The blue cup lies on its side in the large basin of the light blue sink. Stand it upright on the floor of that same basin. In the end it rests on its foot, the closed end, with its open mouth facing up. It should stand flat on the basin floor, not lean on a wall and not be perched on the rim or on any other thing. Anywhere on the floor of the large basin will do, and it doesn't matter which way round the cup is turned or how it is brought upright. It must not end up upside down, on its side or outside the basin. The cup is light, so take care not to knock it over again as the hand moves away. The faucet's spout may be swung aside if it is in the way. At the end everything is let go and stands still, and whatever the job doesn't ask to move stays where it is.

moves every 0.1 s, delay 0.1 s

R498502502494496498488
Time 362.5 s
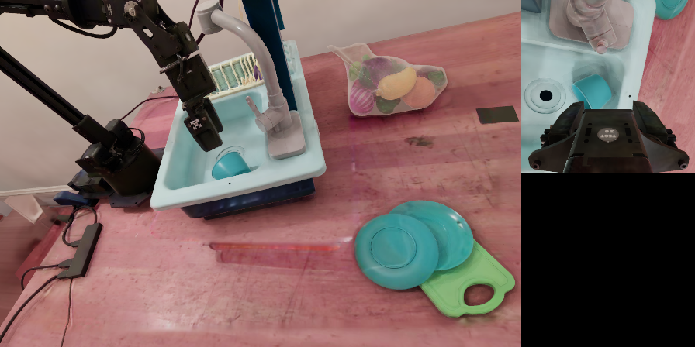C547 R467559324512596474479529593053

R497506503488491496489
R495509506486488495486
R494511508486488496491
R494511508486488496495
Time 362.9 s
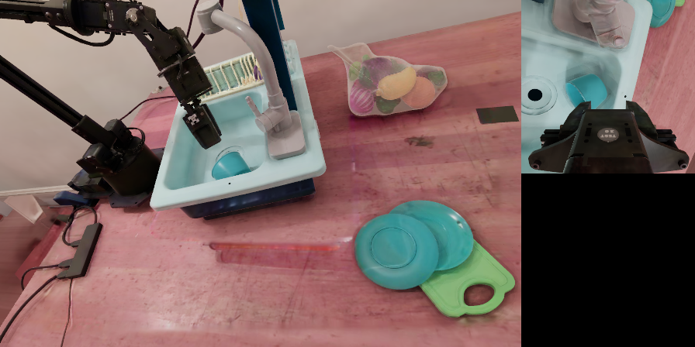C547 R466560325521589460473545585037

R495511509487488496500
R496509506492492498500
R498509505494493498500
R498509503492493497500
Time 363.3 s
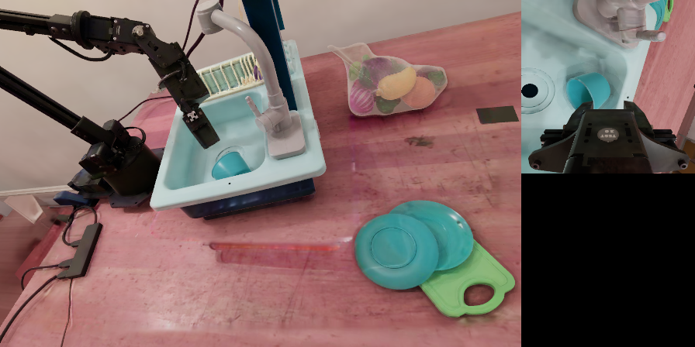C547 R464563327532580449467560573034

R497510504492492499500
R498507504495494499500
R499508503493493499500
R500509501489490497500
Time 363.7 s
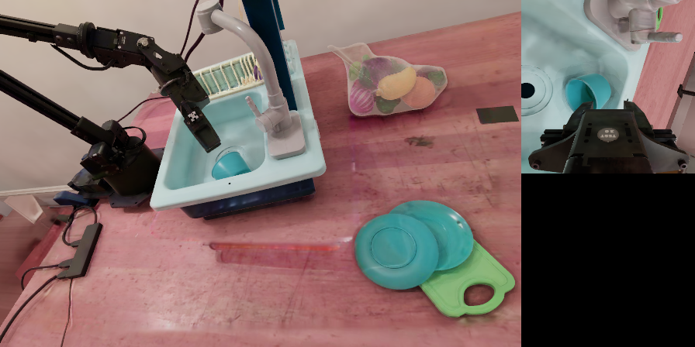C547 R464564327539572443465569563034

R499510502492492499500
R498508502497495502500
R500506502500498502500
R499505501
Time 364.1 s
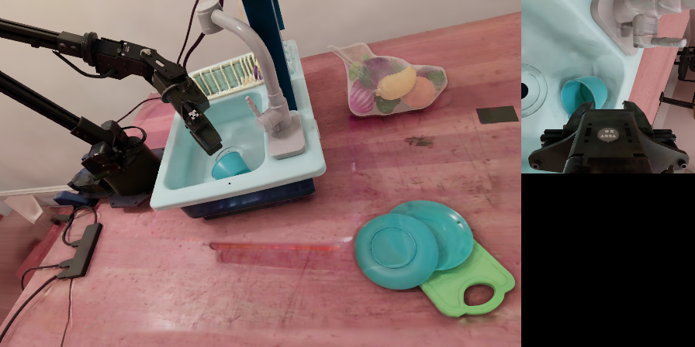C547 R464565327546565440464576554034

R499505501
R500505501
R499504501
R499503500
hold
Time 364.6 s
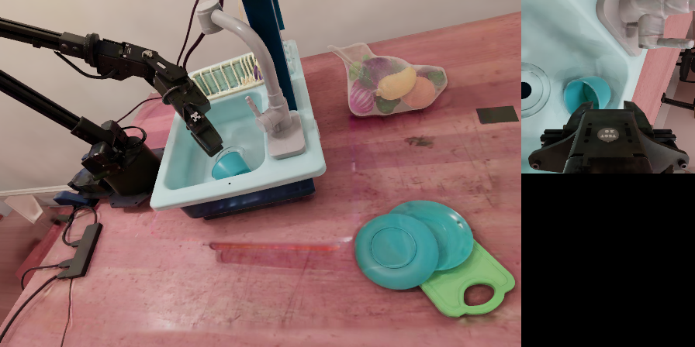C547 R464566328546566440463575554034

hold
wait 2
R504505495499499500500
R507510490
R506514486
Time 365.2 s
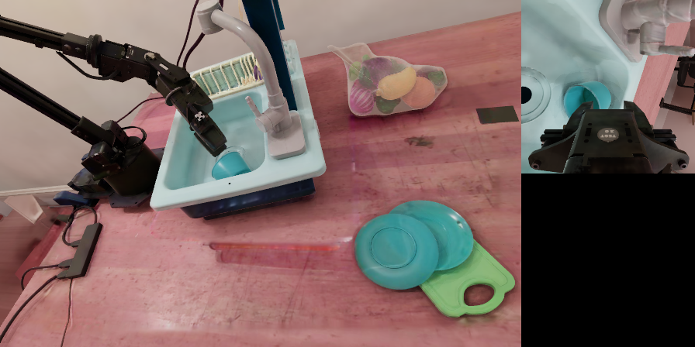C547 R466568328549565441461576552034

R505513485500501501500
R502508489
R501506491500502501495
R503505492500502500495
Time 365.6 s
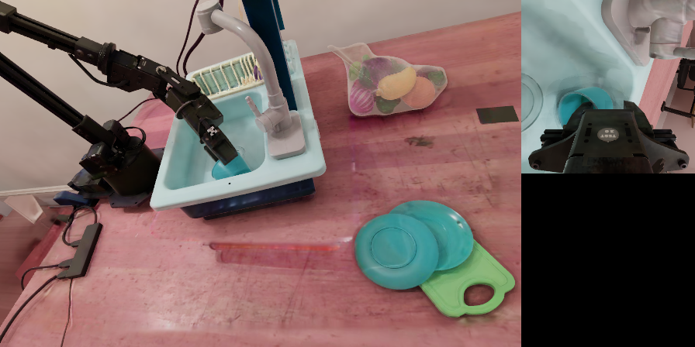C547 R468572324549565441461576552032

R502503493500502501485
R501499496500501500487
R501497497500501499483
R502495496500501499488
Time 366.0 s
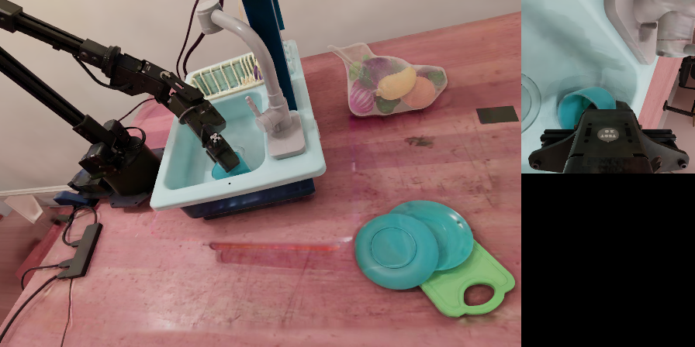C547 R468573323547566441460575552011

R502494496500501499488
R501495496500501500493
R501494497500502499494
R502494498501502498494
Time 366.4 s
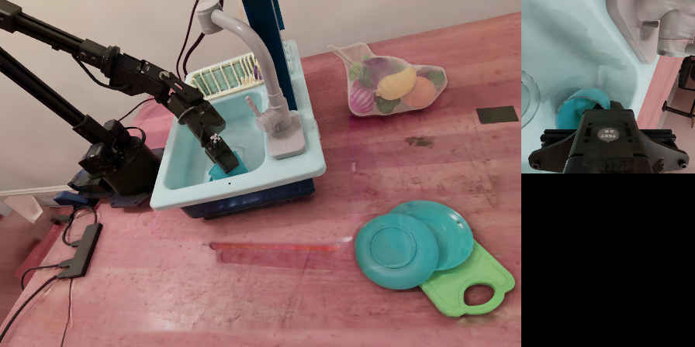C547 R468573322546566441458575551006

R501488499
R500483500
R502485499500501497494
R503491499
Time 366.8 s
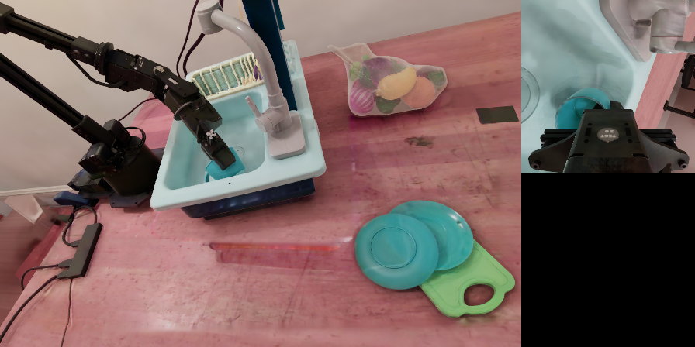C547 R467571323546567442458574552006

R502494498
R502494498
R502494498
R501495497
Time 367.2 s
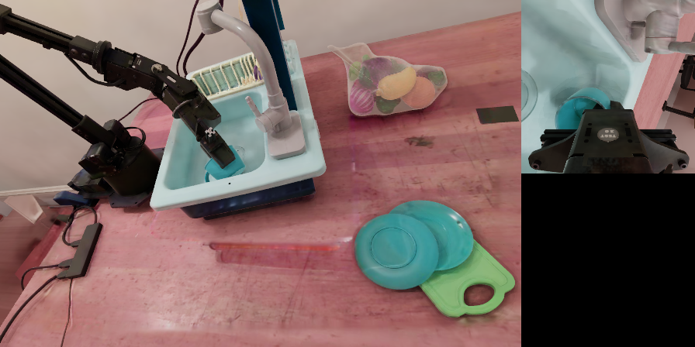C547 R468570323547567442459574552006

R501497498
R500498499
hold
hold
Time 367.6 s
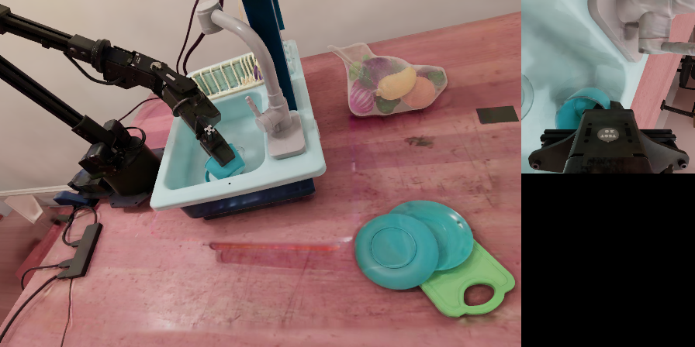C547 R468569323547566442460575552006

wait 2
R499500504506502504494
R498501508512503508494
R500499508513504507494
R499500507513504507494
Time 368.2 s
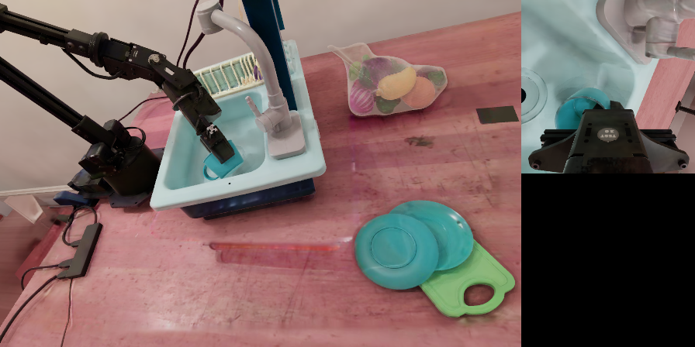C547 R467570326538578450454563563006

R498502506513504508494
R498504505513504508494
R498505505513504509494
R498507505513505510494
